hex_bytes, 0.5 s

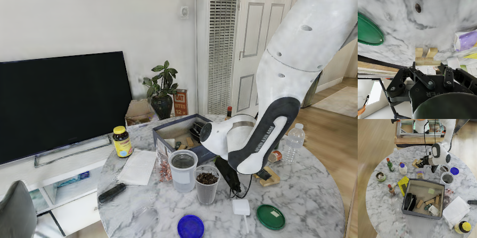R 318 521 540, 72 67 17, -23 0 97, 75. Camera 577, -2 45 89, 100 5 0

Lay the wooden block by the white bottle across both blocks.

8947F58808008008009BF
